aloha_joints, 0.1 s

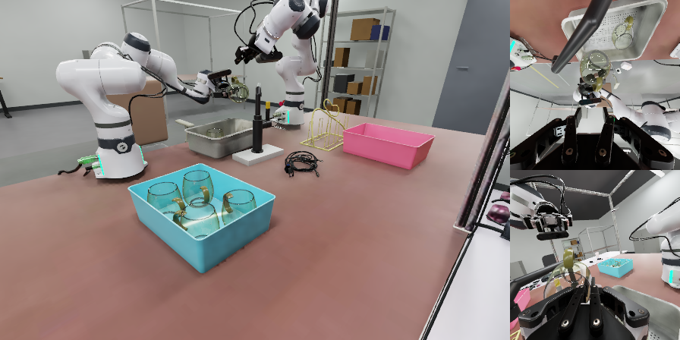R joints -26 -75 114 -81 -11 71 125, 17 -14 257, 85 -52 -2, -51 -83 -22, 9. L joints -27 16 -36 -98 -39 78 -59, 83 12 402, -84 6 -54, -4 -100 -4, 45. Camera 990 -823 429, -64 65 -40, 71 70 1
[-0.478, 0.276, -0.626, -1.712, -0.684, 1.369, -1.035, 0.52, -0.460, -1.315, 1.983, -1.413, -0.199, 1.231, 2.183, 0.10]

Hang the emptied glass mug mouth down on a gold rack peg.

[-0.521, 0.395, -0.626, -1.564, -0.585, 1.280, -1.063, 0.52, -0.425, -1.390, 1.980, -1.459, -0.340, 1.252, 2.141, 0.00]
